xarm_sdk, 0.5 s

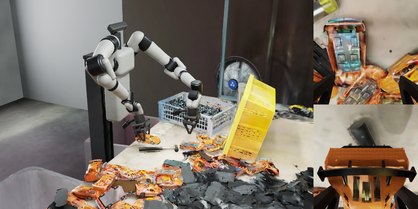R 215 -154 84, 31 -1 -95, 1 100 -1, 59. L 436 -15 105, 1 3 -100, 6 100 3, 75. Camera 806 -1664 864, -31 89 -34, 94 33 0
right.set_servo_cartesian([215.3, -153.6, 84.0, -179.5, 18.3, 179.6])
right.set_gripper_position(554)
left.set_servo_cartesian([435.9, -15.2, 104.6, 178.4, 0.5, 176.8])
left.set_gripper_position(712)

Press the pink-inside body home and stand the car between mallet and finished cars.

right.set_servo_cartesian([237.9, -269.1, 46.5, -179.4, 18.7, 179.6])
right.set_gripper_position(428)
left.set_servo_cartesian([435.8, -37.9, 82.4, 179.8, 0.2, 177.0])
